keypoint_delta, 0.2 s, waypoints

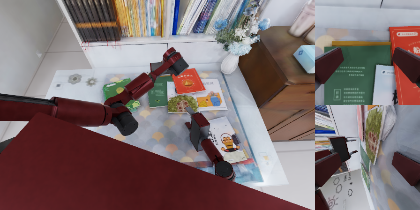R 152 652 346, -26 36 90, 9 93 -35, 92. L 37 666 643, -5 89 45, 99 0 11, 87. Base. Head 19 57. Camera 725, 0 84 54, 100 0 0

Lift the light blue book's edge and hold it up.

R500500503500505498499496501 L500513509503501499494500498 B500500500 E500500
